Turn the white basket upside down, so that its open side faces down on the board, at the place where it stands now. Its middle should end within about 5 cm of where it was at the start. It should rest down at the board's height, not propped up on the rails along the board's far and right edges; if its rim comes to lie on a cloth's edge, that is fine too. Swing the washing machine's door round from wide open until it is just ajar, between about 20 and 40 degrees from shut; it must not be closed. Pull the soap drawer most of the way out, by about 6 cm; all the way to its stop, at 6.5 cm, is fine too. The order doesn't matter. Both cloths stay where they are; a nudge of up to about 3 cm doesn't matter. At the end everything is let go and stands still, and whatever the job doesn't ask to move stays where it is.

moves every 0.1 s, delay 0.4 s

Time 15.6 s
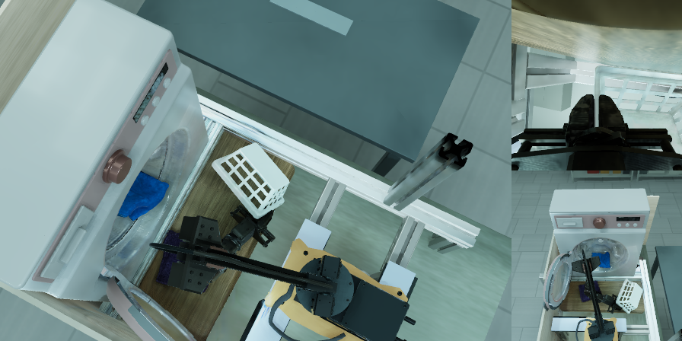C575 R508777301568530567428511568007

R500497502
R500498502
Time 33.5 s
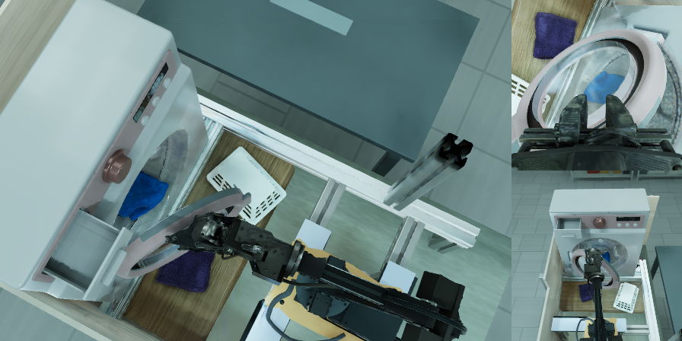C575 R475709276453588506412453497019

R515484480500500500507
R517472478501499500523
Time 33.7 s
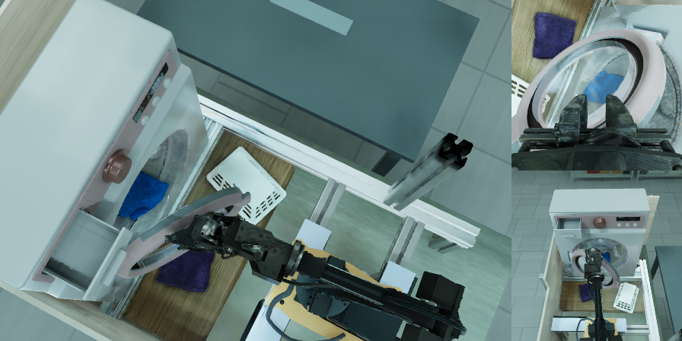C575 R474709276453588506412453497019

R516465483502498500519
R510478494504499500510
R506493500504500500500
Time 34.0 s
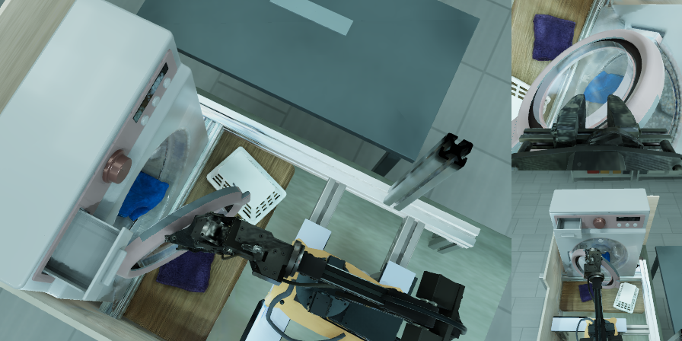C575 R475708275452588505412452500024

R505500503504500498500
R505500503503500498500
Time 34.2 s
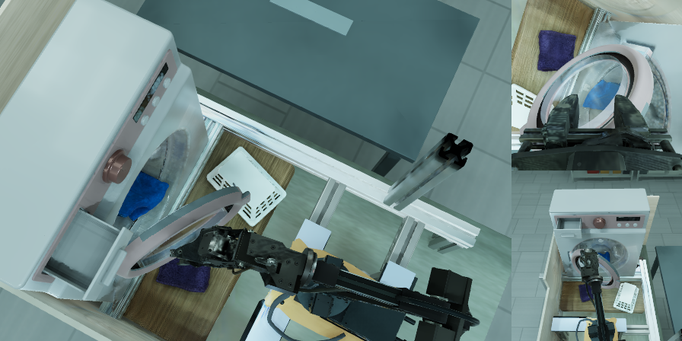C575 R478701269452588501412452500039

R504500503503500499500
R504500503503500499500
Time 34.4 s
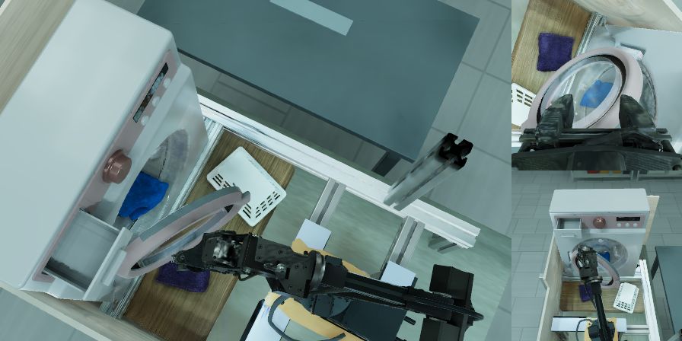C575 R478698268451587501413451499044

R504500502
R503500501
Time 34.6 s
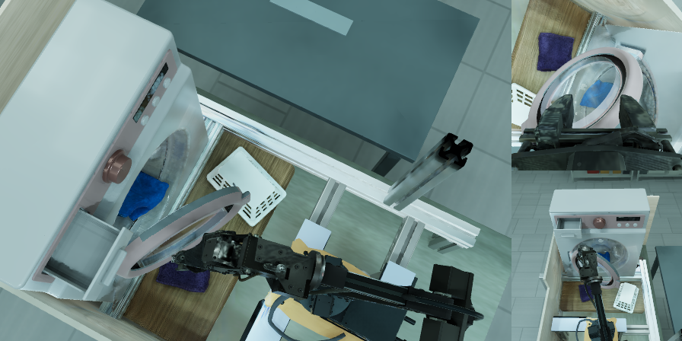C575 R479698268451587501413451499044

hold
hold
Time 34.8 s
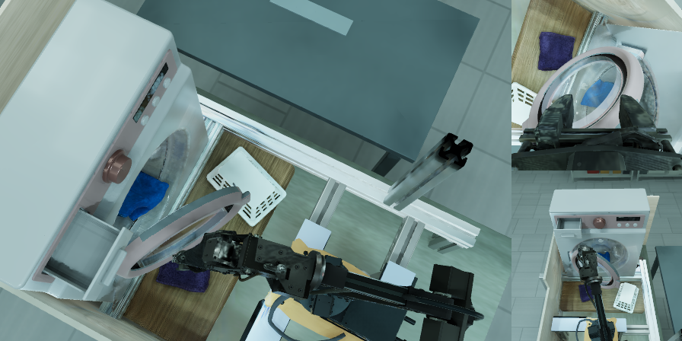C575 R479698268451587502413451499044

hold
hold
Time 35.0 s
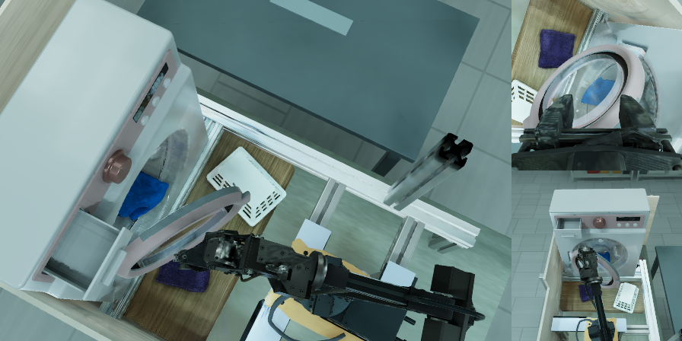C575 R479697268451587503413451499044

hold
hold
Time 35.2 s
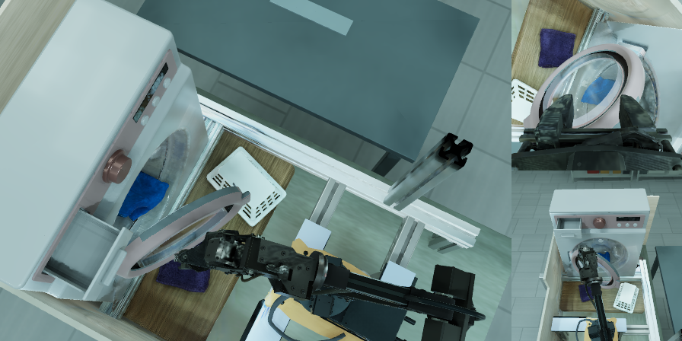C575 R479697268451587504413451499044

hold
hold
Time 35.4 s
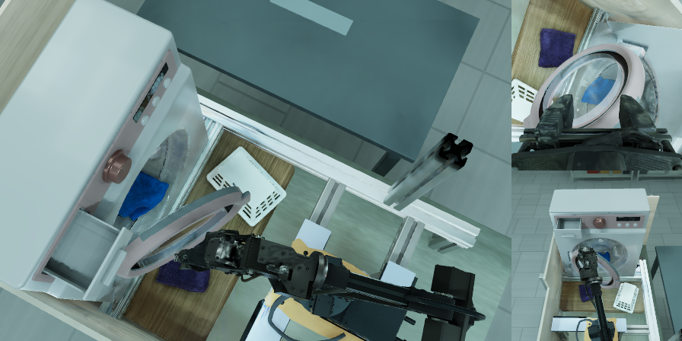C575 R480697268451587504413451499044

hold
hold
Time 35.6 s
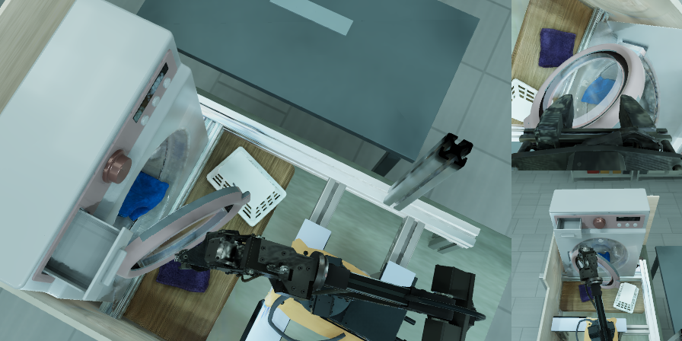C575 R480697268451587504413451499044

hold
hold
